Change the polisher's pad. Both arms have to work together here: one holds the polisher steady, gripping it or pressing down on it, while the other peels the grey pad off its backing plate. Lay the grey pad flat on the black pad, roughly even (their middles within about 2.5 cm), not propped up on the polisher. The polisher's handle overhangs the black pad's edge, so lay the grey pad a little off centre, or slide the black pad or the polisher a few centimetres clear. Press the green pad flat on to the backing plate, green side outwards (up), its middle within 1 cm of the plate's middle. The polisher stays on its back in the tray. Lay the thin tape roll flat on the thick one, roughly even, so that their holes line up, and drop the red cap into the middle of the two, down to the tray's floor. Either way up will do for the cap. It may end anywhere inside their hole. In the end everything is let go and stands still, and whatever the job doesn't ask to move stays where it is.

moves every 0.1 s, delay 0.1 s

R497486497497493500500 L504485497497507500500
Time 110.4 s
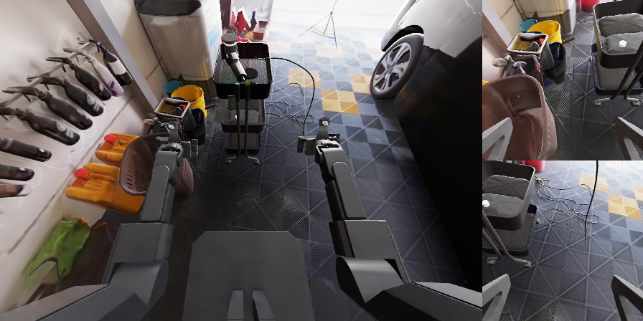C560 R572629351508551586599487499099e578608233 L436631350490552585599516502099e430608232

R495469495495485499500 L509471495495515500500
R501451497498483497500 L505454496498518502500
R504449497499483496500 L505453496497518502500
R497450498499483497500 L510453497497518501500
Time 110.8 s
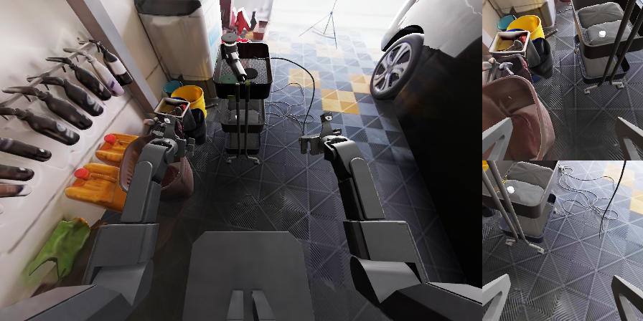C560 R568622347490561579597489520099e586605233 L439623347506561579597514481099e422606233

R496451497499483498500 L511451499498518501500
R496456495498483498500 L511457496498518501500
R497462494498484497500 L512463495498518501500
R494466492498483497500 L514469492496519502500
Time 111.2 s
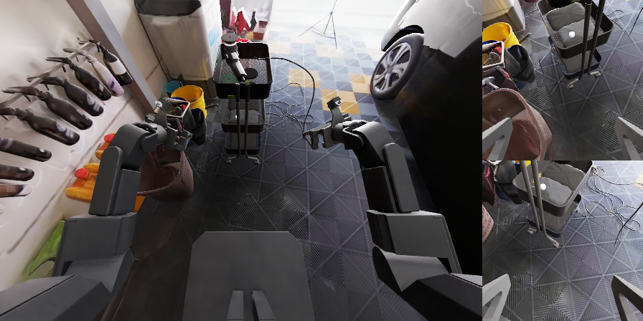C560 R565608343471566569589492544099e598600238 L443608344526566570589511456099e411600238

R491469491497482497500 L516471491496519502500
R491471490497483497500 L515471491497518502500
R491471490497483497500 L516473490496518501500
R490473488496483497500 L517474489496518501500
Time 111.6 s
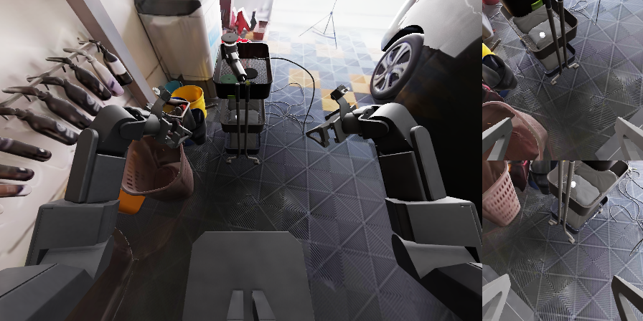C560 R560598337456571554575496566099e607592244 L449598339543572555575506434099e402592245

R491473489496483497500e533464521 L516474490496518502500e470466525
R491473488497482498500e535458521 L516475488495519502500e467460526
R495475487497482495500 L511476488496519504500
R496484494499490497500 L509484495498511502500
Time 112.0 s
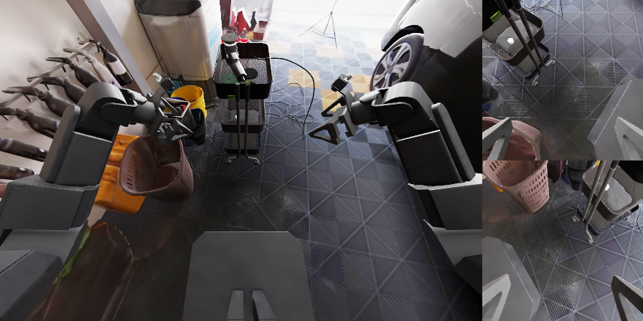C560 R556589331445576535556502583099e617581250 L455588333554576536555501417099e393582253

R497493501501497499500e507489507 L506496499500504501500e495490507
Re505493501 L503502499e496494502
R503500500
R504498501
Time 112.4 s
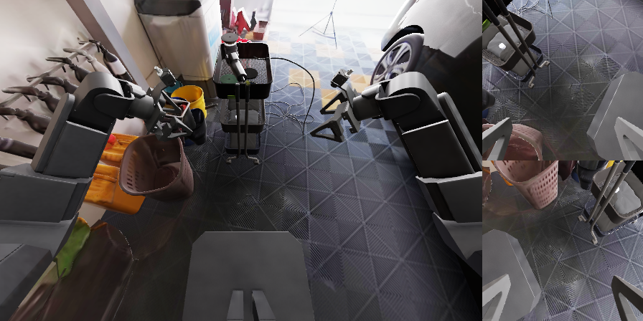C560 R554587330444576531551502586099e619577253 L457585332556577532550500413099e390577256

R503497501
R503498501 L501498501
R501498501
R500498501
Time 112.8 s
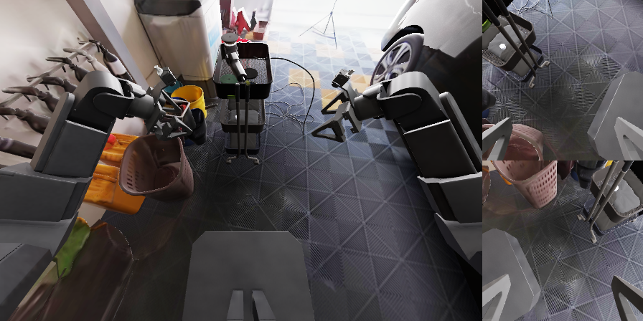C560 R555587330444577531551502586099e620577253 L457585332556577532549501413099e390577257

R500498501
hold
hold
hold
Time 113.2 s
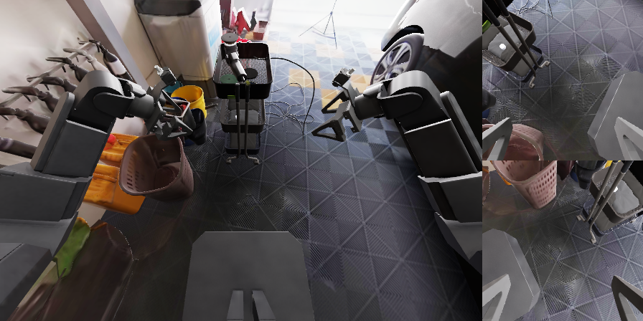C560 R555586331444577532551501586099e620576254 L457585332556577532549501413099e390577257

hold
B505500501
B510501501
B515501500
B519501500
B521502500
B521502500
B521502499
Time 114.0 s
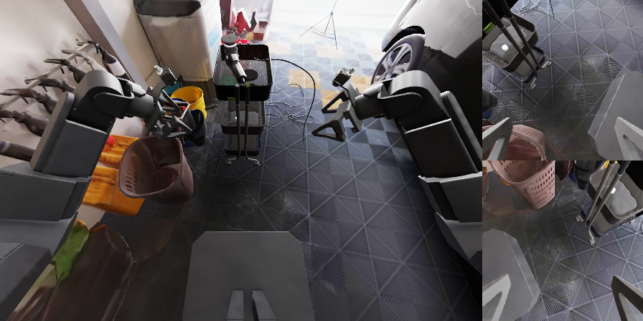C560 R553581332444577532551501586099e618571255 L455580333555577533549501413099e388572257

B521502499
B521502500
B521503500
B521503499
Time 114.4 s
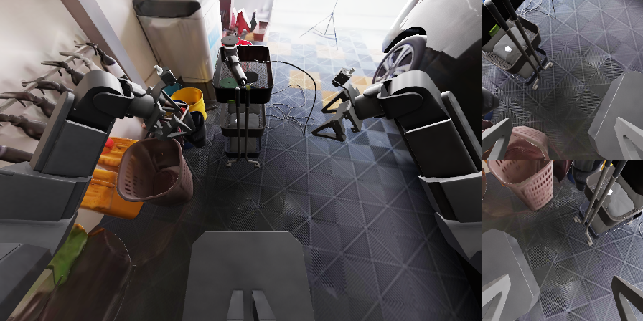C560 R555588332443577530549501587099e622578257 L457587332555577534551501414099e392579255

B521503500
B521502500
B520502499
B520502499
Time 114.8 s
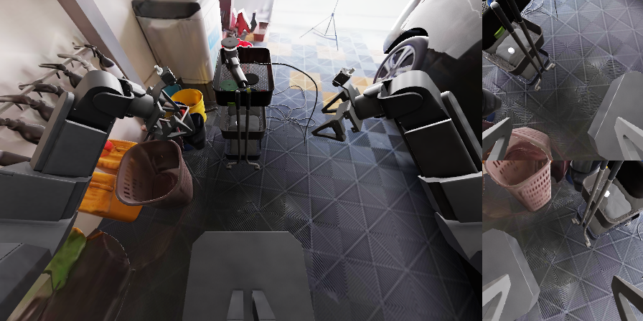C560 R556585332444577532550501586099e622575255 L459583333555577533550501413099e392575257

B520502499
B521503499
B521503500
B521503500
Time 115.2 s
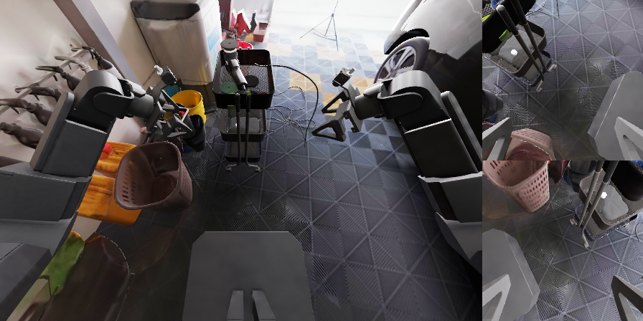C560 R552582331444577532551501586099e617572254 L454580333555577532549501413099e387572258

B521503499
B521502499
B521502500
B521502500
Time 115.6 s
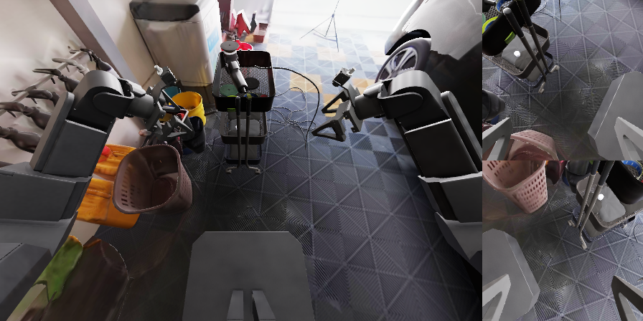C560 R555586331444577531550501587099e621576254 L458585331555577533550501414099e391577255

B521502499
B521503499
B521503499
B521503499
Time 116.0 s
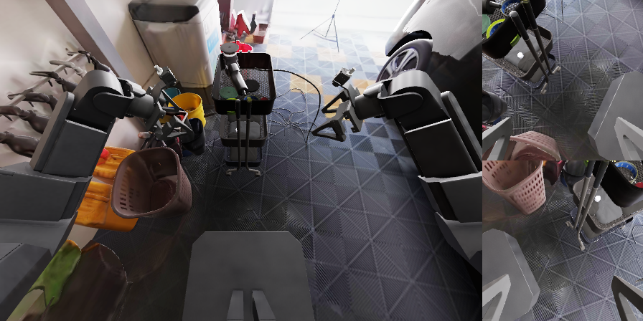C560 R557582331444577531550501587099e623573254 L459581331555577533550501414099e393573255

B520503500
B520502500
B520502499
B521502499
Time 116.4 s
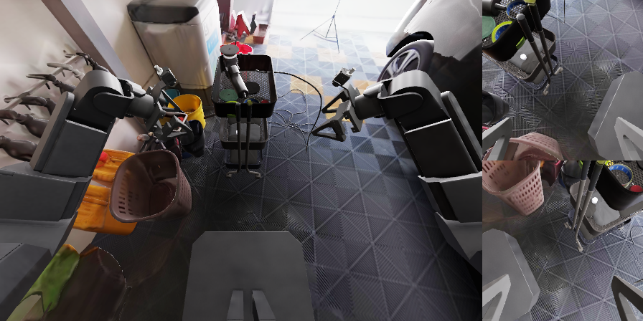C560 R560585329444577532551501586099e625575252 L462584331555577533549501413099e395575255

B521502499
B521503500
B521503500
B521503499
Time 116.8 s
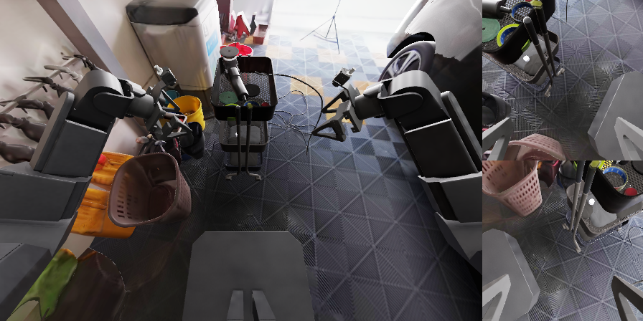C560 R555586332443577531549501587099e622577256 L458585331555577534551501414099e392577254

B521503499
B521502499
B521502500
B521502500
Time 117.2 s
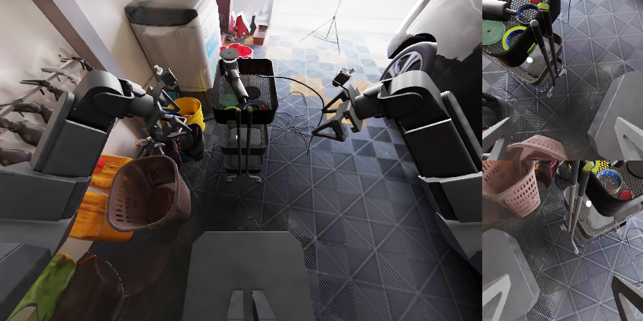C560 R556582332444577531550501587099e622572255 L458581332555577533550501414099e392573256

B521502499
B521503499
B521503499
B521503499
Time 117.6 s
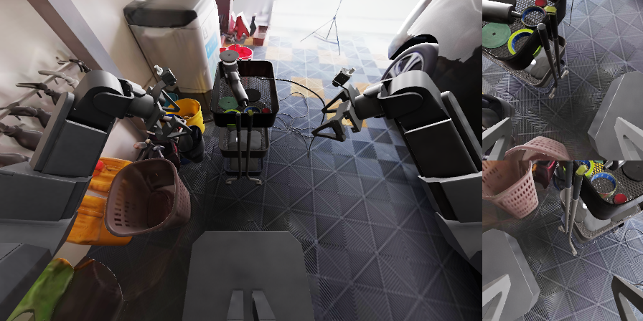C560 R555583330444577531550501587099e622574254 L458582331555577533550501414099e392574254

B521502500
B520502500
B520502499
B520502499
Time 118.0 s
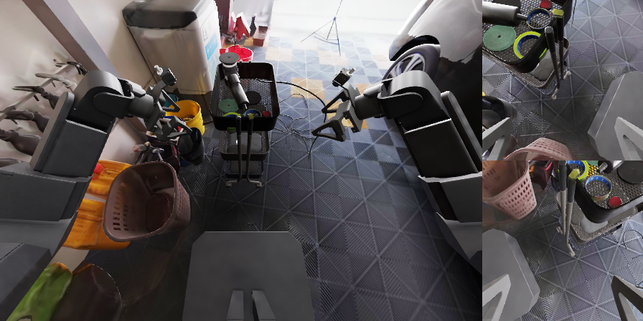C560 R555580333444577531550501587099e621571256 L457579333555577533550501413099e391571257

B521503499
B521503500
B521503500
B521503499
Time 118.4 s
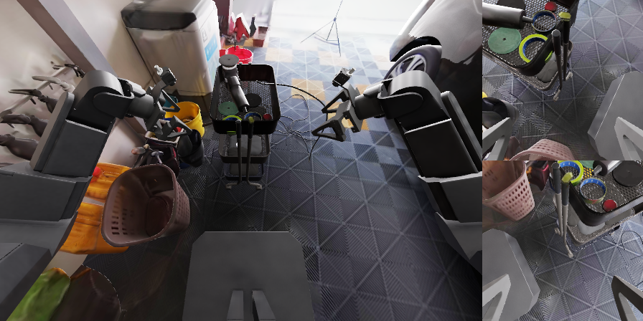C560 R557583329444577531550501587099e623573253 L459582330555577533551501414099e393573253

B521502499
B521502500
B521502500
B521502499
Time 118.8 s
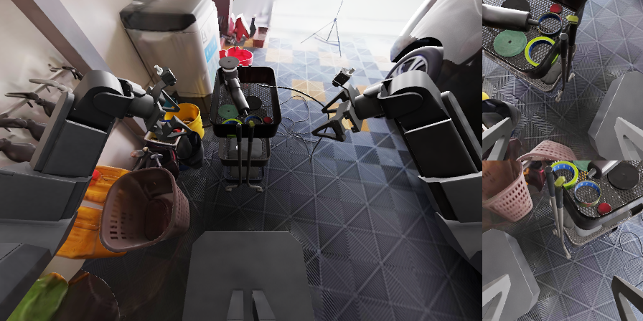C561 R554586331443577531549501587099e620577255 L456585331555577534551501414099e390577254

B521503499
B521503499
B521503499
B521503500
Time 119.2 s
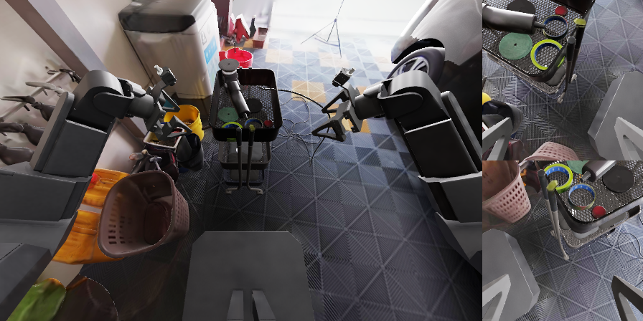C560 R555585332444577531549501587099e621575256 L457584332555577533551501414099e391575255

B520502500
B520502500
B520502499
B521502499
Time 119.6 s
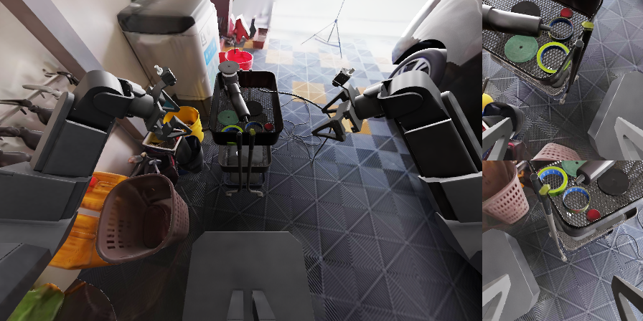C560 R555583332444577532550501587099e621574255 L457582333555577533550501413099e391574257

B521503499
B521503499
B521503500
B521503500
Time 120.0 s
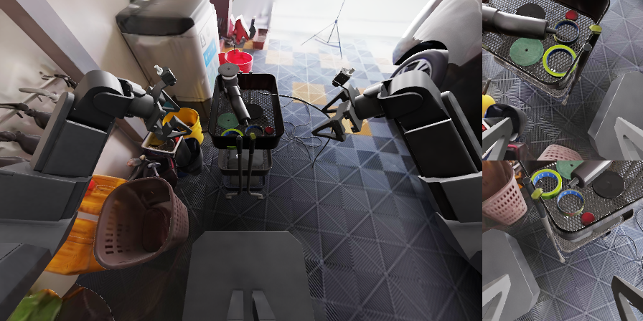C560 R558583332444577531550501587099e624573256 L460582333555577533550501413099e394574257

B521502499
B521502499
B521502500
B521502500
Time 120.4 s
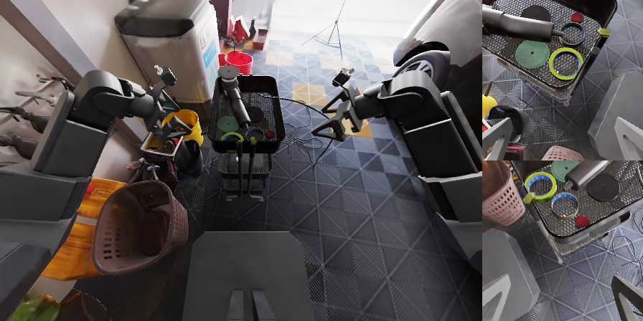C559 R559581332444577532550501587099e625571255 L461579333555577533550501413099e395571257

B521503499
B520503499
B520503499
B520503500
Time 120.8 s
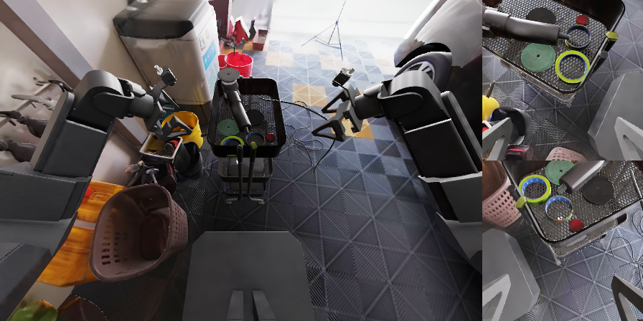C560 R555583331444577531550501587099e621574254 L457582331555577533550501414099e391574255

B521502500
B521502500
B521502499
B521502499
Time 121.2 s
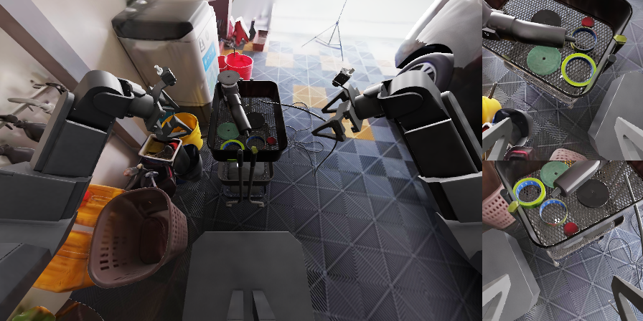C560 R556583332444577531550501587099e623573256 L459582333555577533550501414099e393573256

B521503499
B521503499
B521503499
B521503500
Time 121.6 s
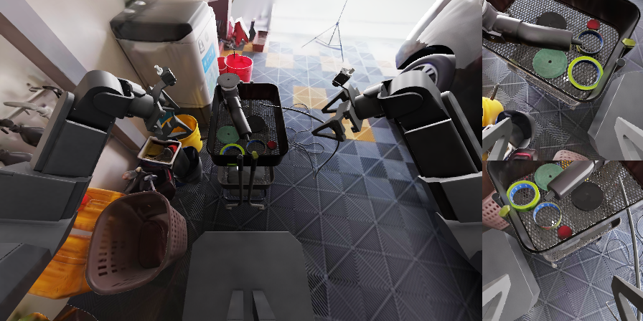C560 R556590328444577532550501586099e621580251 L458589329555577533550501413099e391581254

B521502500
B521502500
B520502499
B520502499
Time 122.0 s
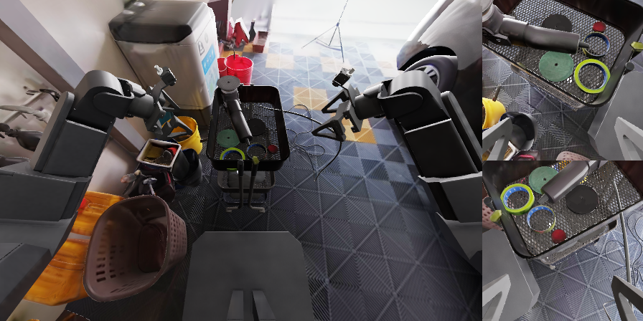C560 R556582330444577532551501586099e621572252 L458580331555577532549501413099e391572256

B520503500
B521503500
B521503499
B521503499
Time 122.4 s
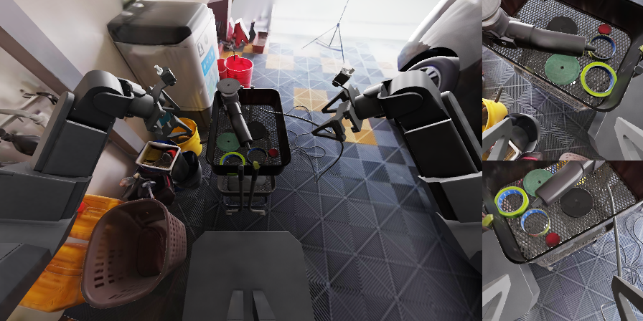C559 R557584332444577532550501586099e623574255 L460582333555577533550501413099e393574257

B521502499
B521502500
B521502500
B521502499
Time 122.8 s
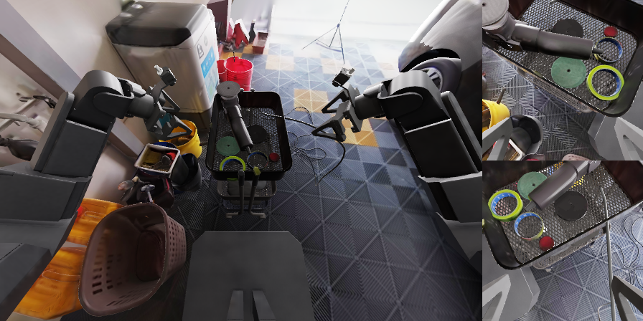C561 R557581333444577531550501587099e623571256 L460580334555577533550501413099e393572257

B521503499
B521503499
B521503499
B521503500
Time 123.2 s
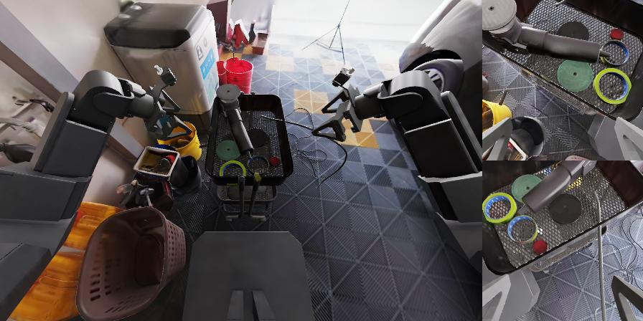C561 R558584331444577531550501587099e624574255 L461582332555577533550501414099e394574256

B521502500
B521502499
B520502499
B520502500
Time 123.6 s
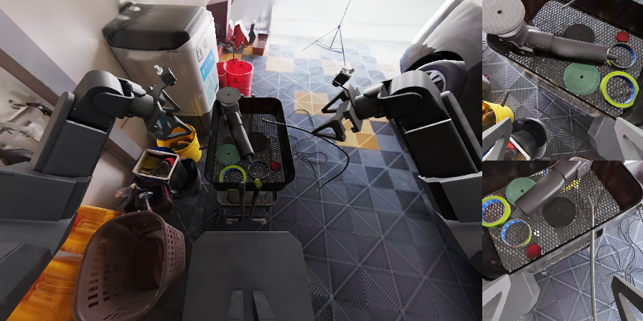C560 R555584333444577531549501587099e621574257 L457583333555577533551501414099e391575256

B520503499
B521503499
B521503500
B521503500
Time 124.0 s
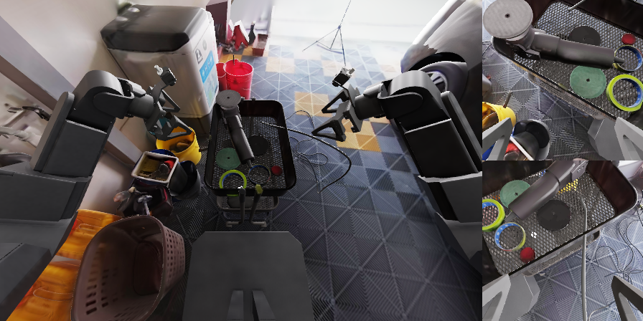C560 R556583331444577531549501587099e623573255 L458582331555577533551501414099e393574255

B521502499
B521502499
B521502499
B521502500
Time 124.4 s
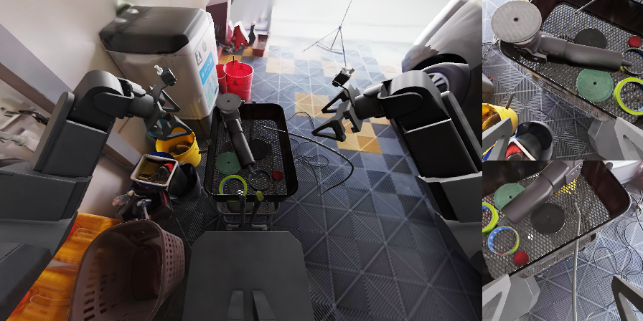C560 R555584331444577532550501586099e620574254 L457583332555577533550501413099e390575256

B521503500
B521503499
B516502499
B511502500
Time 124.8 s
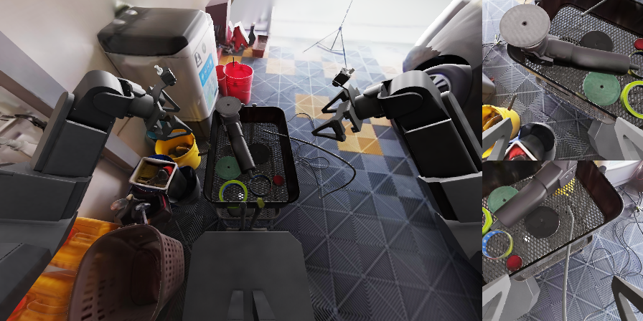C560 R557583333444577532550501586099e622573256 L459582334555577533550501413099e392573258

B506501500
hold
hold
hold
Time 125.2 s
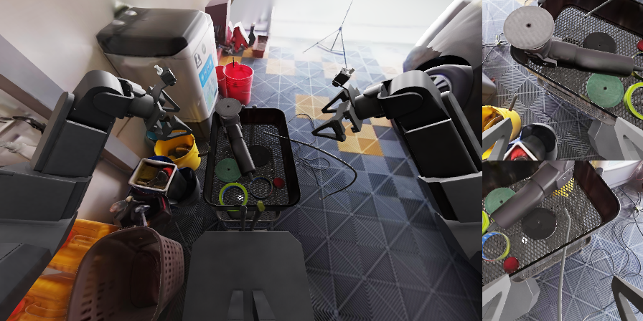C560 R557584329444577531550501587099e623574254 L460582330555577533550501413099e394575254

R487501507498501497500 L506503498499494500500
R474502513496502494500 L512505496498489500500
R462498516496500495500e485491538 L522505490499492499500e502503498
R461500516496500495500e486486540 L525506489499492499500e500500499
R469503516495501491500 L517508488498491503500
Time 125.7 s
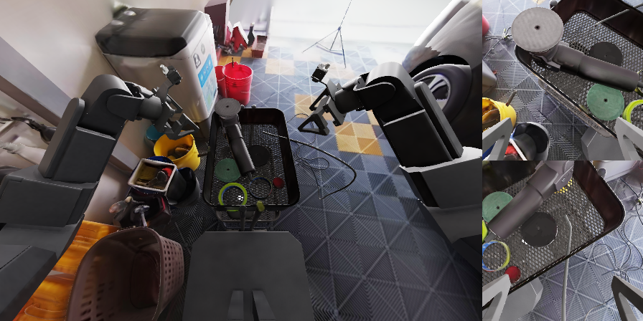C560 R548584334451582529552502585099e618573263 L463584331550577540564498423099e395577254

R470503516495502493500 L517504489499491501500
R462505516495501495500e476488537 L523507488498492499500e508506503
R465506517494502494500e479480538 L527509487497492498500e508504506
R472503518495502492500 L520507489498492501500
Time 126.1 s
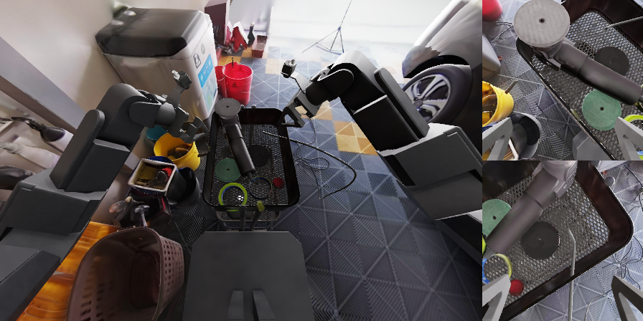C560 R535585339460589524555502584099e609569277 L468587329541579545576497435099e398578255

R470503519495502493500 L520502491499491500500
R463507516493501493500e467482535 L526503490499491499500e516509512
R466506517494502493500e471474534 L527505488498493498500e513504513
R471502519495502492500 L521504490499493501500
